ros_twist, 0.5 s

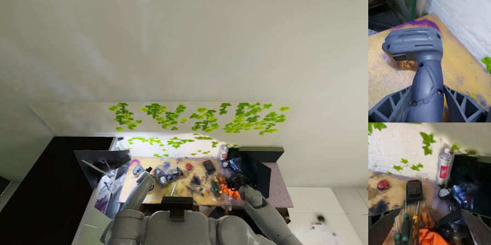R 349 -317 247, 79 17 -59, 22 -98 1, 78. L 443 317 75, 53 34 -78, 74 -63 24, 39. Camera -103 -43 1277, 67 4 -74, 3 -100 -3

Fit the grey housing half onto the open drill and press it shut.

right_twist: {linear: {x: 0.000, y: 0.000, z: 0.000}, angular: {x: 0.00, y: 0.00, z: 0.00}}
right_gripper: {position: 0.078}
left_twist: {linear: {x: 0.000, y: -0.003, z: 0.032}, angular: {x: -0.07, y: -0.08, z: -0.09}}
left_gripper: {position: 0.020}
